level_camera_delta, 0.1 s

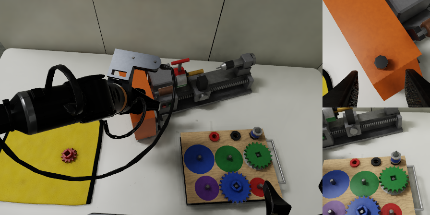R 237 441 97, -8 50 86, 100 7 5, 100. L -74 494 319, 13 82 56, 97 0 -23, 38. Camera 708, 0 86 51, 100 0 0

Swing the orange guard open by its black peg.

L505523516501500498494
